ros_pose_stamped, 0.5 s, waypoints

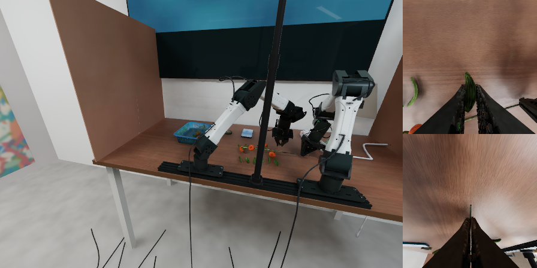R 302 -245 21, -4 31 -95, -99 -12 1, 1. L 350 -130 44, 35 -7 -93, -9 -100 4, 19. Camera -597 77 459, 89 25 -38, 27 -96 0
right_pose: {position: {x: 0.3016, y: -0.2449, z: 0.0212}, orientation: {x: -0.737, y: 0.657, z: 0.120, w: 0.103}}
right_gripper: {position: 0.0006}
left_pose: {position: {x: 0.3499, y: -0.1300, z: 0.0443}, orientation: {x: 0.982, y: -0.039, z: 0.181, w: 0.026}}
left_gripper: {position: 0.0189}

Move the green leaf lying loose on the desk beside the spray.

right_gripper: {position: 0.0004}
left_pose: {position: {x: 0.3503, y: -0.1232, z: 0.0217}, orientation: {x: 0.983, y: -0.037, z: 0.179, w: 0.003}}
left_gripper: {position: 0.0308}
